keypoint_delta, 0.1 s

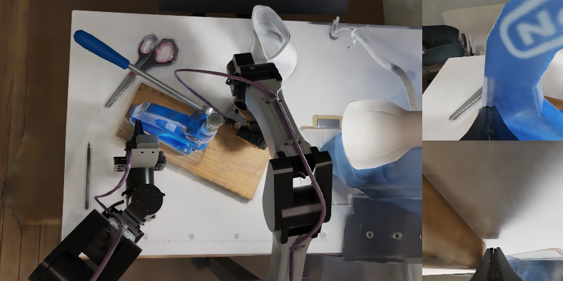R 270 981 150, 45 84 -29, 57 -2 82, 0. L -28 920 161, -6 15 99, 99 11 4, 0. Camera 1004, 13 98 14, 99 -14 0

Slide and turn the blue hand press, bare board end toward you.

R491504480495491475496495475 L495498497502498500502502500
